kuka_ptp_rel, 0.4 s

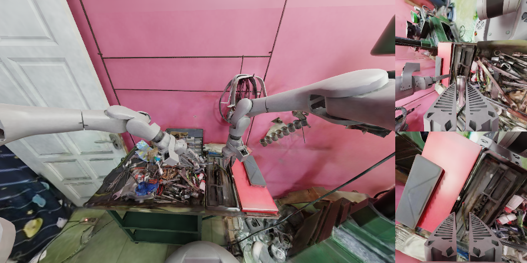R joints 56 -30 -126 -78 -40 58 29, 549 -166 98, 9 0 -100, -41 91 -4, 39. L joints -57 68 120 -117 14 -29 -31, 472 42 207, 17 -60 -78, -11 78 -62, 25. Base. Camera 46 24 649, 86 1 -50, 1 -100 0

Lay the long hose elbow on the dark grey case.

R: GRIP(39.6)
L: PTP_REL {A1 2.39, A2 0.35, A3 -1.84, A4 -0.35, A5 -0.09, A6 -1.18, A7 2.62}
L: GRIP(11.7)
